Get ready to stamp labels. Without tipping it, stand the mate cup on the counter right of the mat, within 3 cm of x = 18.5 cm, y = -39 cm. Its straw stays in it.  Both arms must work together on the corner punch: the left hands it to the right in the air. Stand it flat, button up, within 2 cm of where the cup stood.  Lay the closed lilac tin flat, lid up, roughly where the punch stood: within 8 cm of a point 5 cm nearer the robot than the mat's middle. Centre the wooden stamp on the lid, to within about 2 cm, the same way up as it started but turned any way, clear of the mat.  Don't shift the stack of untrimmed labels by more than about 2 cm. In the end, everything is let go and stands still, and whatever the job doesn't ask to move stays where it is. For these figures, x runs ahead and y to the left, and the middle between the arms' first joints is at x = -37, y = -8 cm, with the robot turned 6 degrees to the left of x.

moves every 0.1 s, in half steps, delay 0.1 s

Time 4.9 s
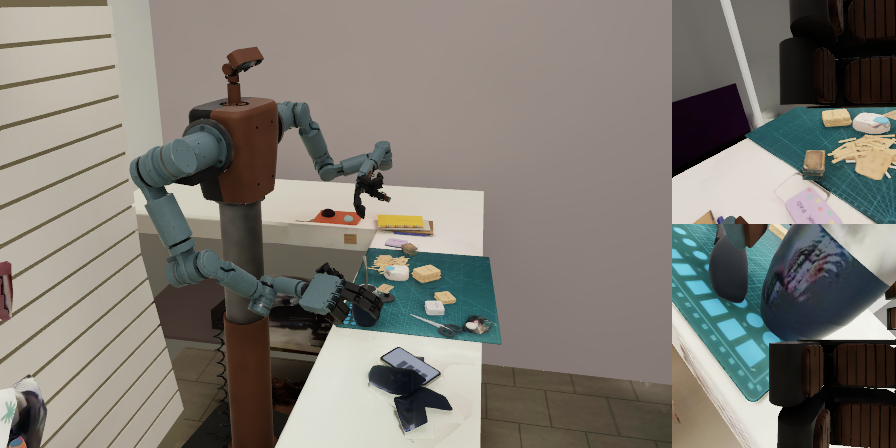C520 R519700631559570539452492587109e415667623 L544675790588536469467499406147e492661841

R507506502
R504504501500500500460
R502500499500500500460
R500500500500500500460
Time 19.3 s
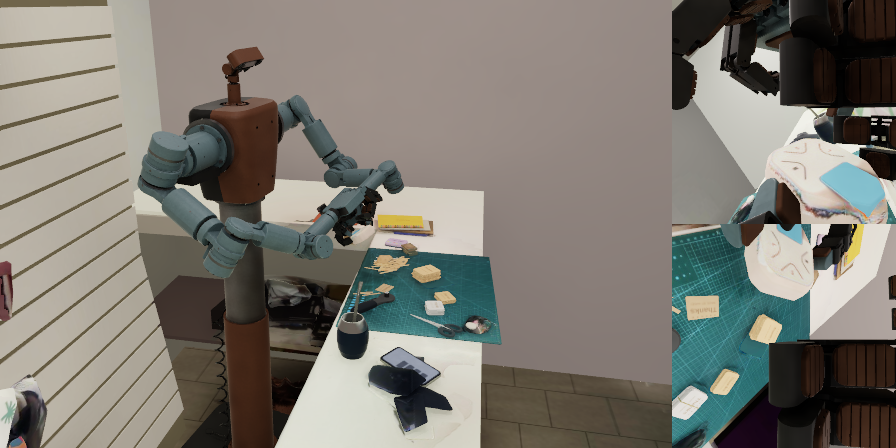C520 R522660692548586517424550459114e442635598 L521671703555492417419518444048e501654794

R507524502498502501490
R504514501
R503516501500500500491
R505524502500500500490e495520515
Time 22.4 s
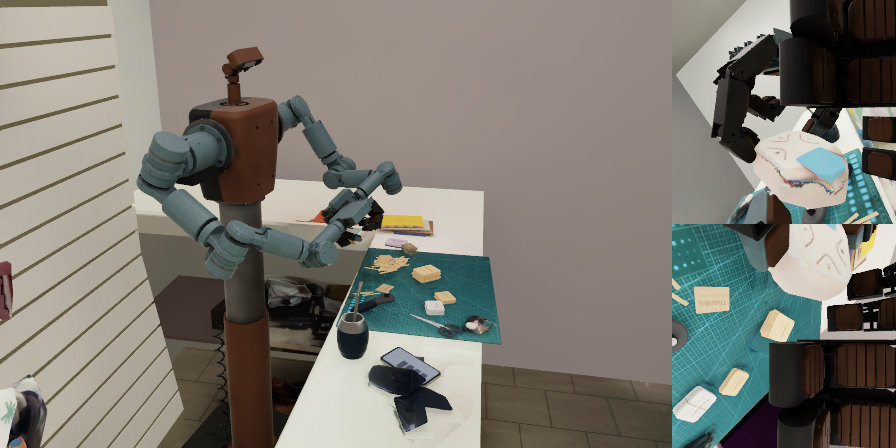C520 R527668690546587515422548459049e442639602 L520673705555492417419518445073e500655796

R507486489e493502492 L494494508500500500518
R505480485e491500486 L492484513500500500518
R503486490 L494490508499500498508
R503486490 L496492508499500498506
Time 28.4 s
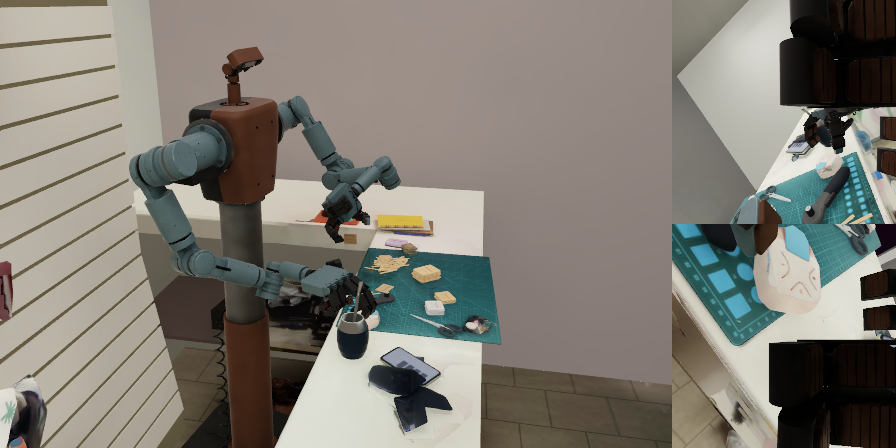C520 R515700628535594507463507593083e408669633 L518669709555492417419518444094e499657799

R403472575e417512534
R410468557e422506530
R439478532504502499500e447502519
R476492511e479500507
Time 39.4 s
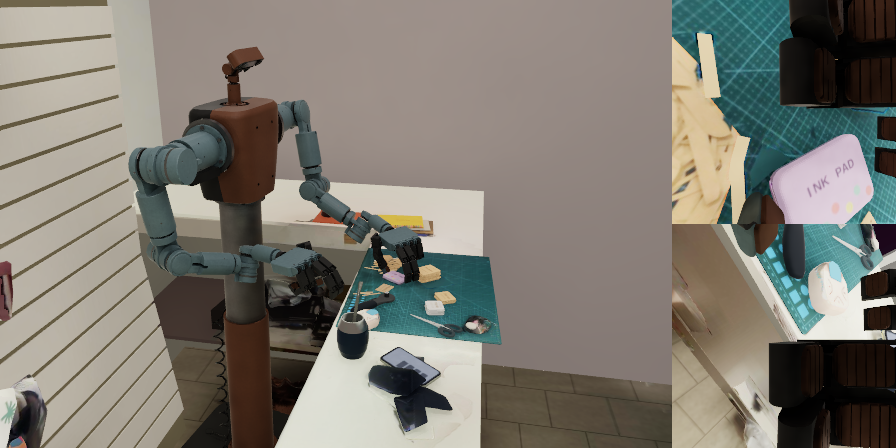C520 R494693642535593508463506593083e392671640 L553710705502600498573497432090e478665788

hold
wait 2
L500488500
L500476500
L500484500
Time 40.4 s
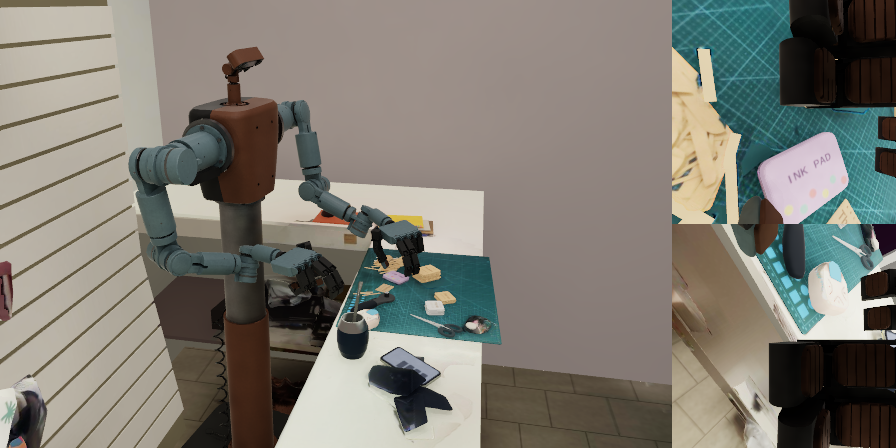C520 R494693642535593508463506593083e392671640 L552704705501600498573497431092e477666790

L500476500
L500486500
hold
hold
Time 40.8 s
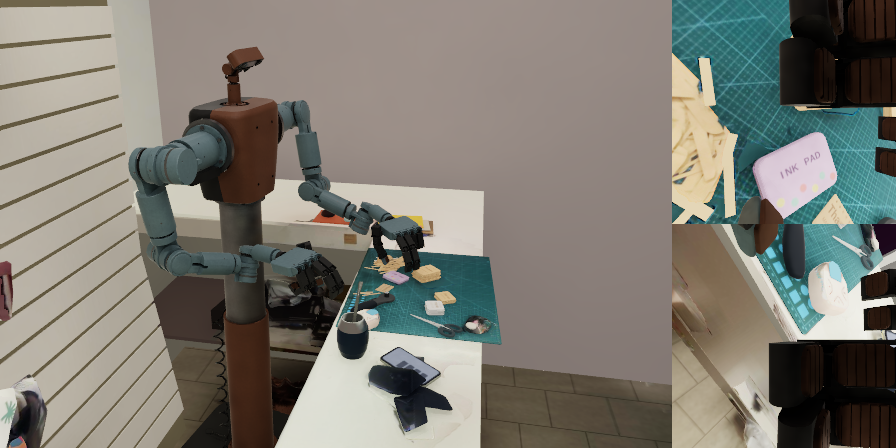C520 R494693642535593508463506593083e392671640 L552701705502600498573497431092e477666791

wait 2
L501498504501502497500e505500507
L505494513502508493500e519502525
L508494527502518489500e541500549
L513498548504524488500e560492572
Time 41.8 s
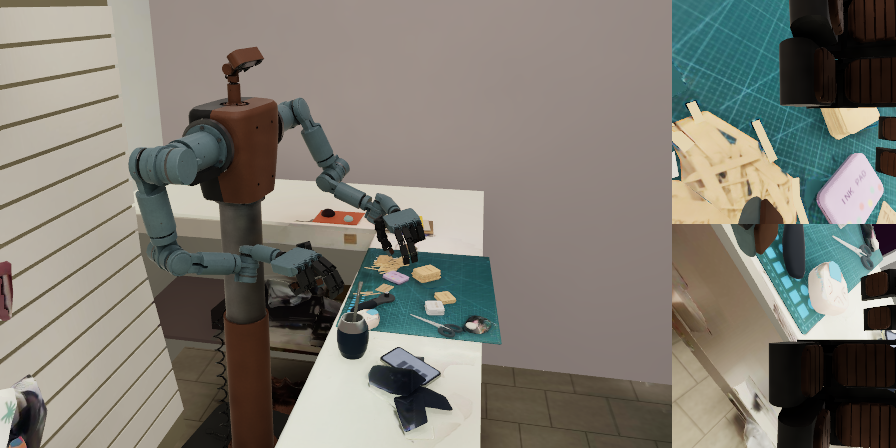C520 R494693642535593508463506593083e392671640 L557700725513599503554496416092e494662814

L545492639516508497500e550442599
L543486631514504497500e537444585
L536486606509500497500e523454564
L520490563e513472536
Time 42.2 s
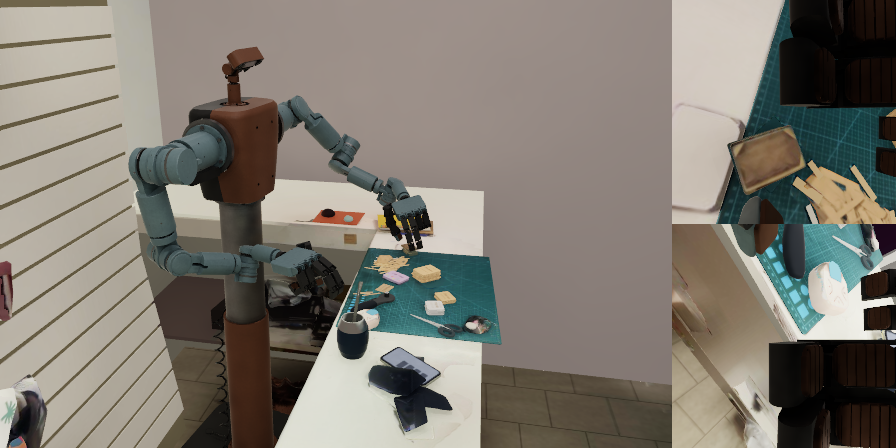C520 R494693642535593508463506593083e392671640 L566699753516598512549502413092e504651833

L508496523e505490513
hold
hold
hold
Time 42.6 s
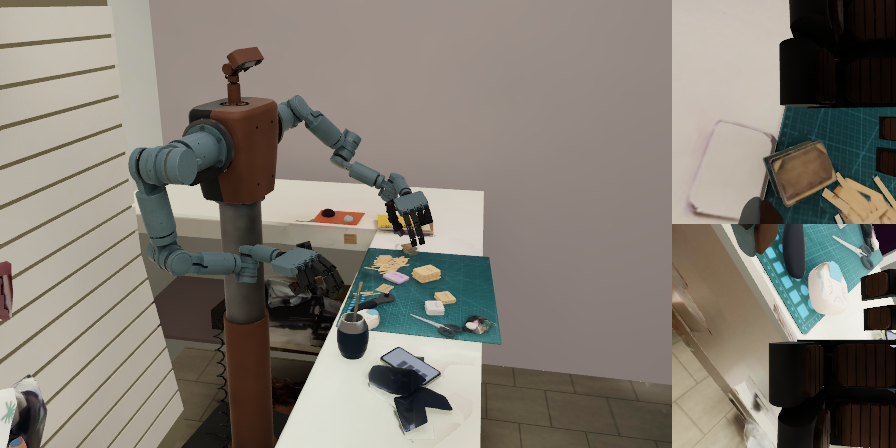C520 R494693642535593508463506593083e392671640 L568698758516598513550503413092e506648837

hold
L501510497501500502496
L501520497
L501520496500498500494
L501520496
L501522496500500500496
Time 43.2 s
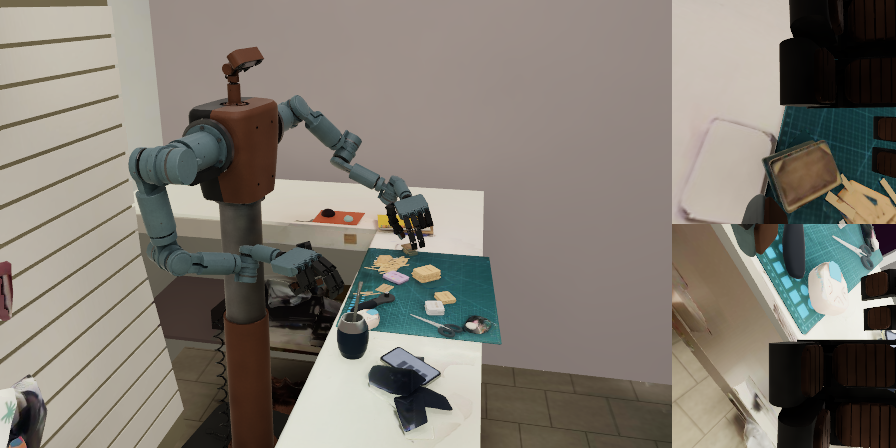C520 R494693642535593508463506593083e392671640 L568701758516598513550504413085e506649835

L503522497
L503522497
L501520496
L499510496
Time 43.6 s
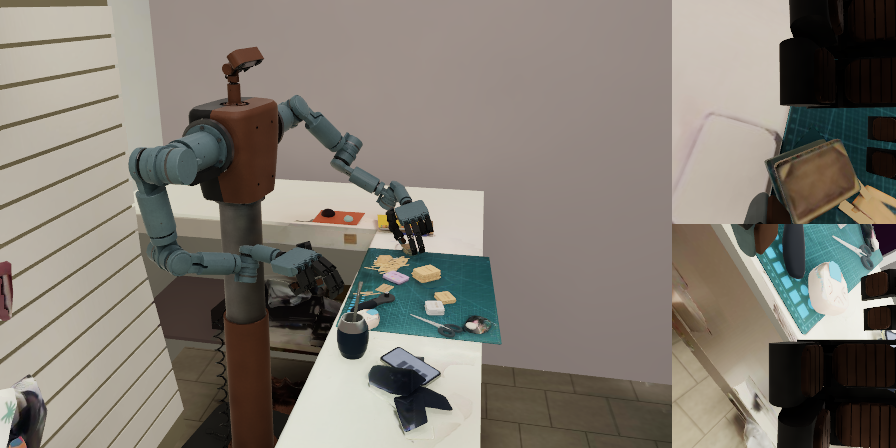C520 R494693642535593508463506593083e392671640 L568707757516598514550504414079e506650831

L499506498501498502500
L502508499
L502506499500500500461
L499502498500500500461
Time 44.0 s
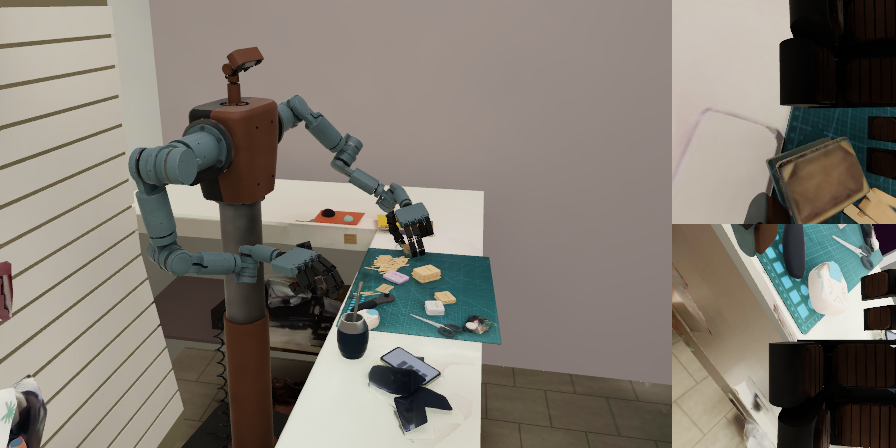C520 R494693642535593508463506593083e392671640 L569708757515598514551505414066e506650829

hold
hold
hold
L500488500
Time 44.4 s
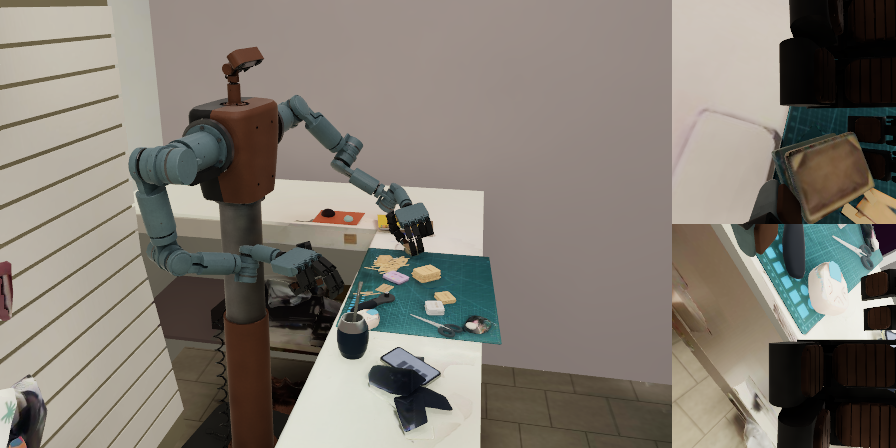C520 R494693642535593508463506593083e392671640 L569708756515598514551504414052e506650829

L500476500
L501474502
L501474502
L501472502
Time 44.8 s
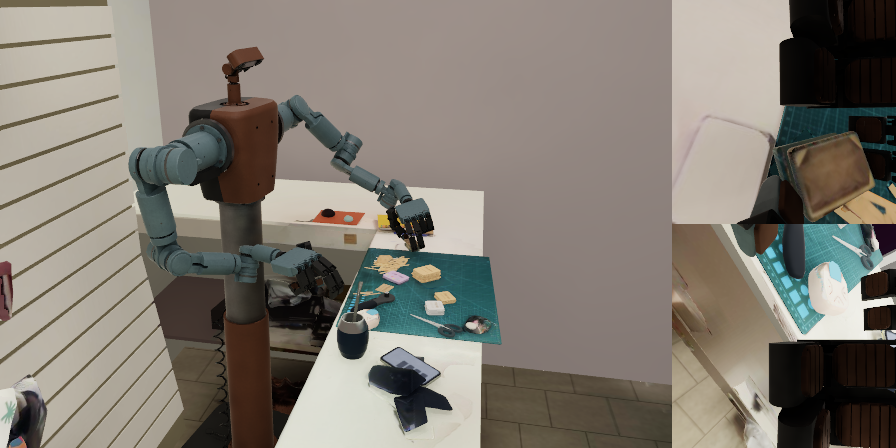C520 R494693642535593508463506593083e392671640 L569703756515598514551504414050e506649832

L500472500
L500486500
hold
hold
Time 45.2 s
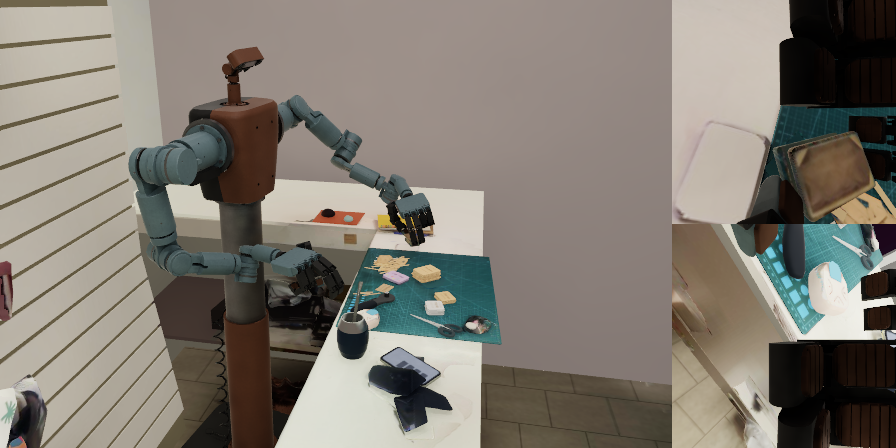C520 R494693642535593508463506593083e392671640 L569699756516598514551504414050e506648835

hold
L497502491e498504494
L487506462500502500500e496512478
L475510428501504502500e495522457
L464510400501506502500e491528438
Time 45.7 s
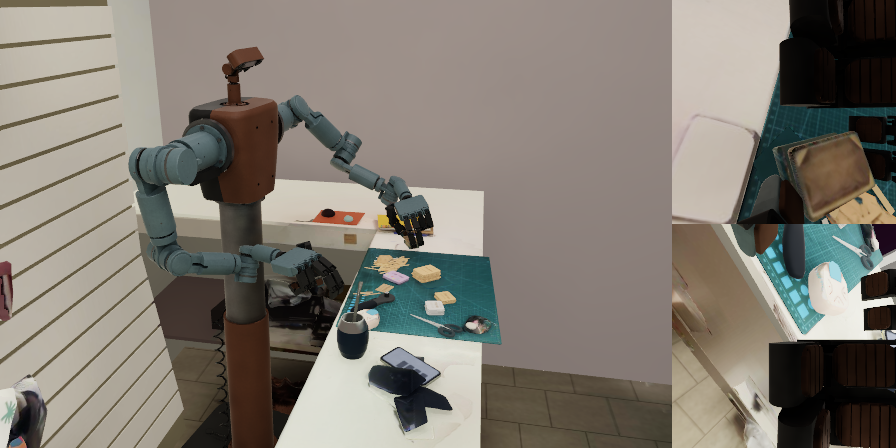C520 R494693642535593508463506593083e392671640 L567700751515598515550505413050e505650832

L460504383e486530424
L460496374e481528418
L460488374e477524413
L462480380499500498500e473520412
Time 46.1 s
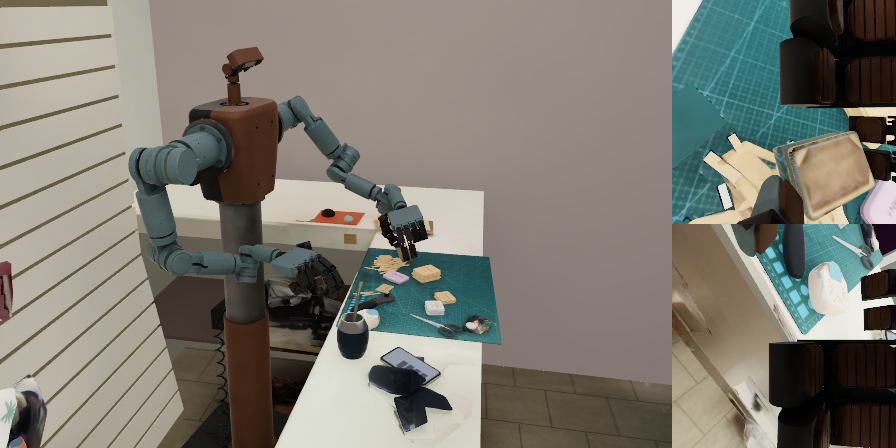C520 R494693642535593508463506593083e392671640 L558701726515598515548506412050e502656816

L471474394497496497500e472514421
L477472413496494499500e474508433
L482476438498494501500e478504450
L491484463e486502471
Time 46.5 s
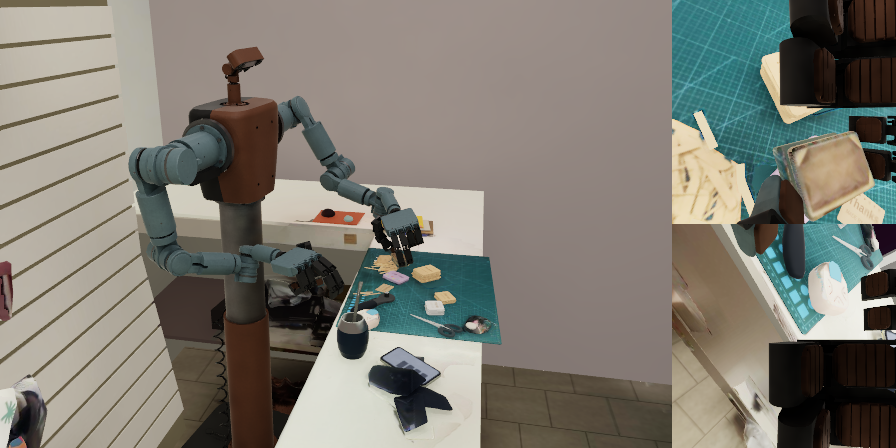C520 R494693642535593508463506593083e392671640 L552696705516598514551504414050e497659801

L497494486e496500489
hold
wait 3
L500512500
L500524500
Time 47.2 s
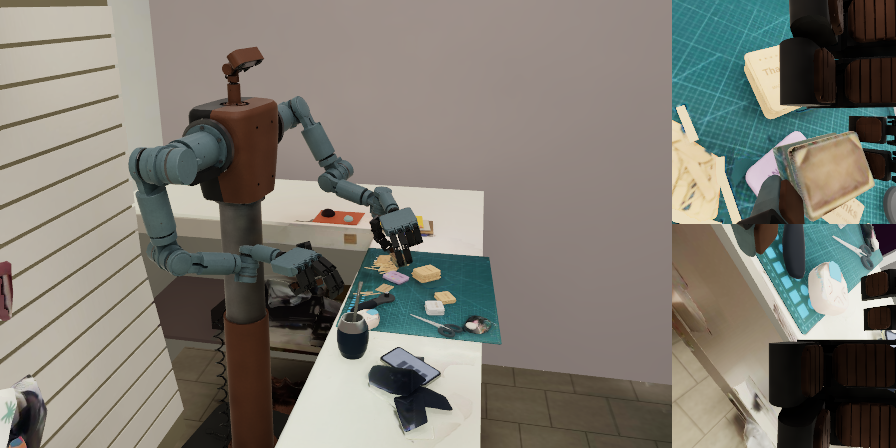C520 R494693642535593508463506593083e392671640 L552695702516598514552504414050e495659797

L497528499
L497526499
L497526499
L497528499
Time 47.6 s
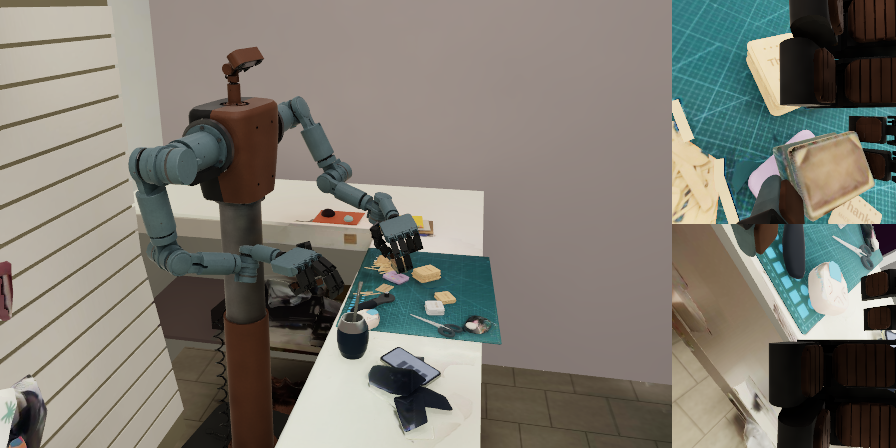C520 R494693642535593508463506593083e392671640 L552701702516598514552504415050e494659795

L497520499498500501500
L497512499
L500506500500500500540
L500502500500500500540
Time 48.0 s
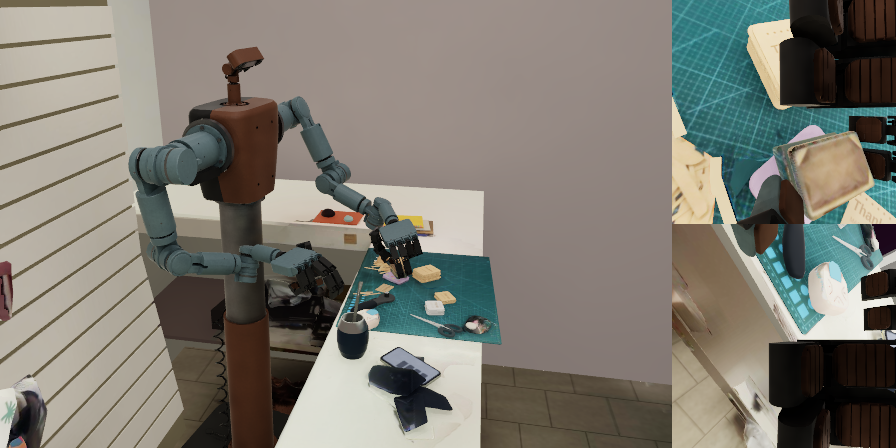C520 R494693642535593508463506593083e392671640 L552704702516598514552503415056e493659793

L500500500500500500514
hold
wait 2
L498488501
L500476500
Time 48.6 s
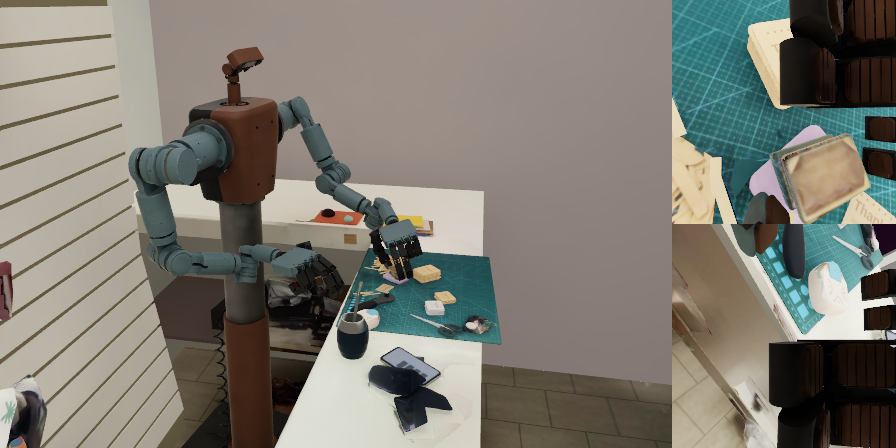C520 R494693642535593508463506593083e392671640 L552704701516598513552503415076e493659793

L502474499
L500474500
L500472500
L503472501
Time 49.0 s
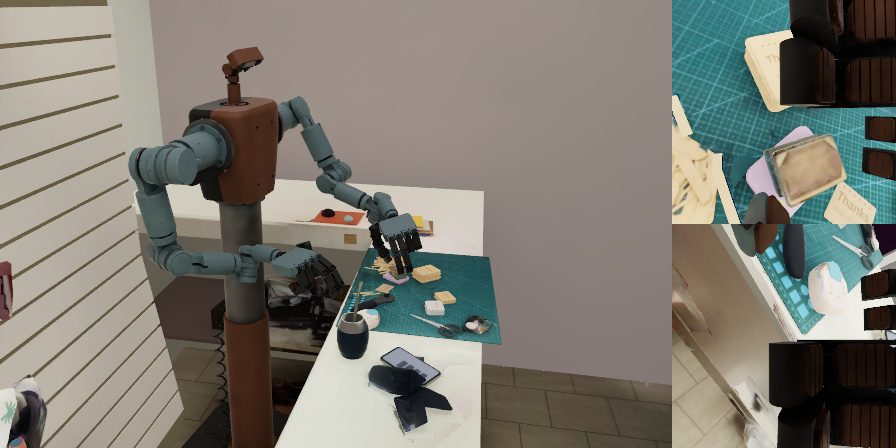C520 R494693642535593508463506593083e392671640 L551698701515598513552503415076e494659796

L501476508
L496478514
L495480517
L497480516
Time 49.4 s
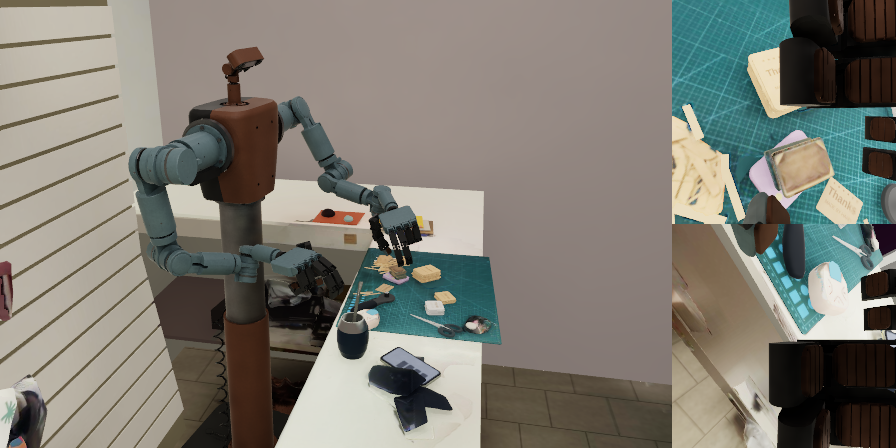C520 R494693642535593508463506593083e392671640 L551693703516598513552503414076e495660800

L497478516
L497478516
L500490511
hold
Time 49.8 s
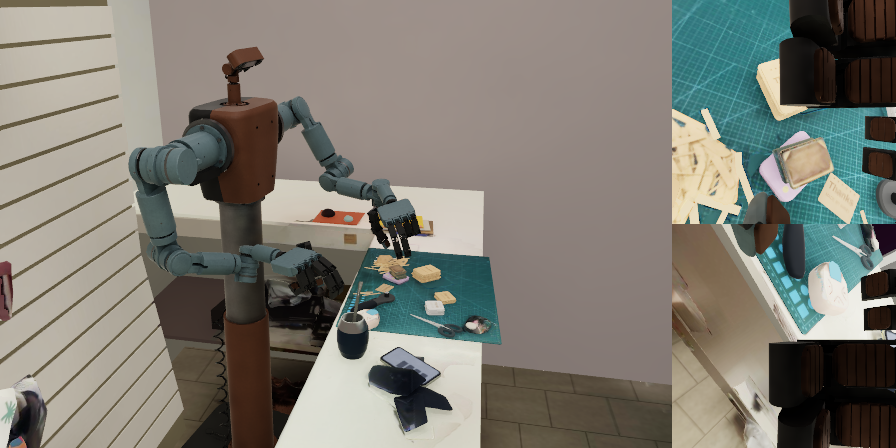C520 R494693642535593508463506593083e392671640 L550688706516598513552503414076e496660804

hold
hold
hold
hold
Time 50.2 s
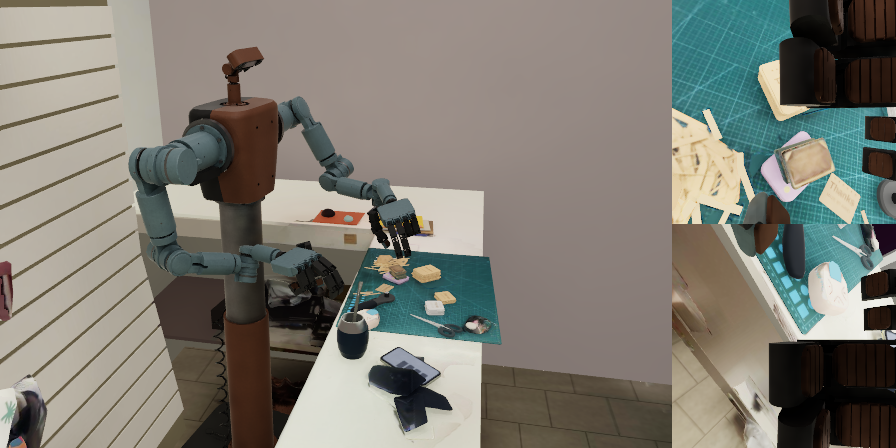C520 R494693642535593508463506593083e392671640 L550688706516598513552503414076e496660804

hold
hold
hold
hold
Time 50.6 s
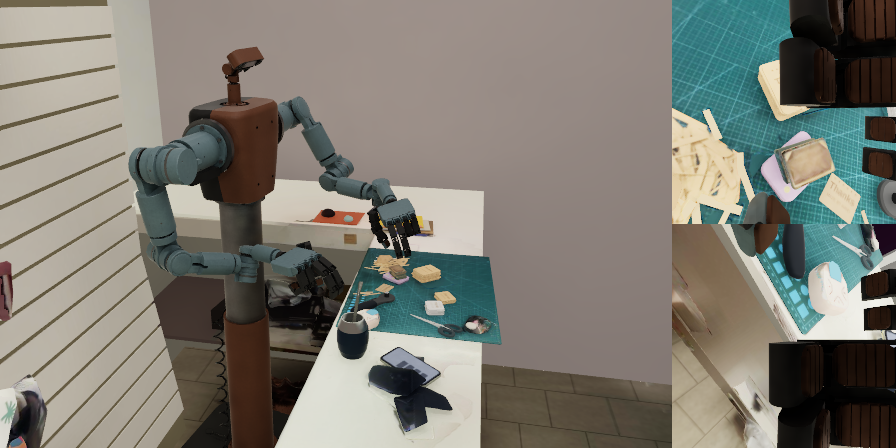C520 R494693642535593508463506593083e392671640 L550688706516598513552503414076e496660804

hold
hold
hold
hold
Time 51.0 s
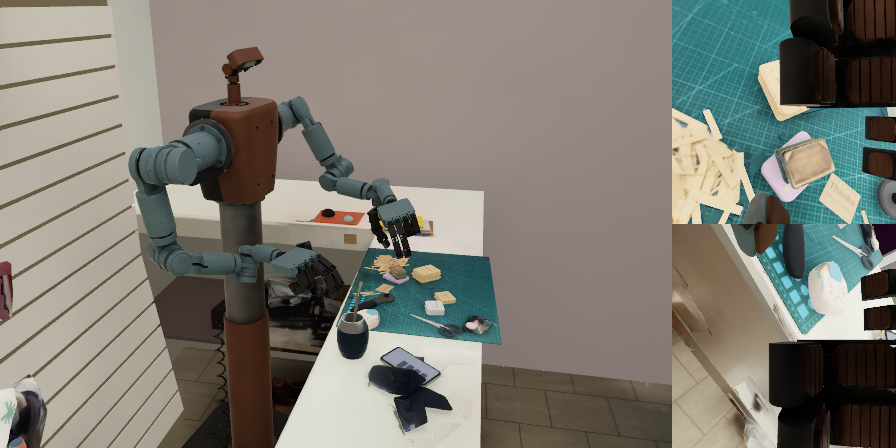C520 R494693642535593508463506593083e392671640 L550688706516598513552503414076e496660804

done
